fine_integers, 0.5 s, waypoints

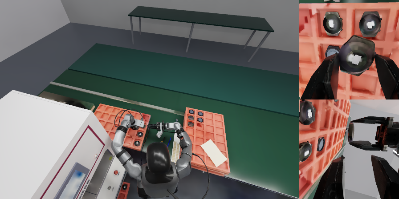R 342 38 171, 15 98 -16, -20 18 96, 33. L 354 145 155, 10 -22 -97, -94 29 -16, 44. Camera -128 67 1104, 63 -4 -78, -6 -100 0
34201,3754,17071,-898,22175,18608,3307,35433,14503,15458,18082,-24765,3664,4410

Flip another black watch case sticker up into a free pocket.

33761,1875,17538,-889,22081,18826,3402,35174,16246,13327,19587,-23348,2749,3258
